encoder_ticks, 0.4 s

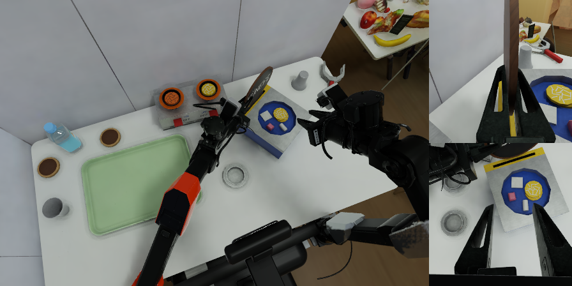R joints 12 83 -103 59 1 0, 288 -268 311, 74 16 -65, 20 -98 -1, 35. L joints -46 152 -126 -33 -15 1, 464 -194 165, 50 -86 6, -86 -50 0, 5. Camera 91 58 903, 34 -13 -93, -35 -94 0
2185,2991,872,2721,2059,2047,35,1526,3776,612,1674,1879,2054,5

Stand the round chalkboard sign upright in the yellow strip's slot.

2184,2991,872,2721,2059,2047,36,1527,3781,642,1641,1879,2054,0
